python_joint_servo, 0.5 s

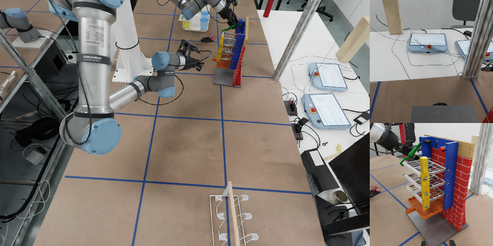R joints 32 -93 117 -19 86 27, 440 -236 276, 58 65 -50, 74 -67 0, 32. L joints -43 -125 -93 -120 -78 -55, 697 191 245, 75 -9 -65, -12 -99 1, 77. Camera 403 -1124 972, -2 58 -82, 100 6 1
right.servo_j([0.566, -1.615, 2.047, -0.340, 1.508, 0.464])
right.gripper.move(0.032)
left.servo_j([-0.750, -2.181, -1.621, -2.088, -1.359, -0.957])
left.gripper.move(0.077)

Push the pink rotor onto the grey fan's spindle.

left.servo_j([-0.748, -2.169, -1.651, -2.076, -1.360, -0.964])
left.gripper.move(0.088)
